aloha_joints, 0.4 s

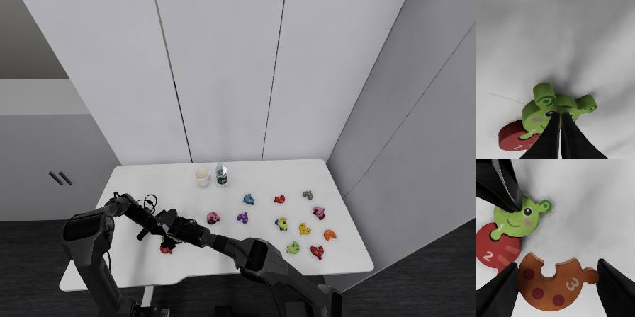R joints 66 142 -127 -11 63 31, 273 194 65, 30 24 -92, 60 -80 -1, 60. L joints 13 117 -65 -31 65 -9, 303 270 27, -19 -51 -84, 67 -69 27, 0. Camera -81 -15 880, 69 -4 -72, -5 -100 1
[0.229, 2.044, -1.130, -0.537, 1.130, -0.158, 0.00, 1.151, 2.474, -2.210, -0.195, 1.096, 0.548, 0.60]

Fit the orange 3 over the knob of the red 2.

[0.223, 2.052, -1.127, -0.531, 1.120, -0.161, 0.00, 1.200, 2.562, -2.379, -0.088, 1.197, 0.287, 0.49]
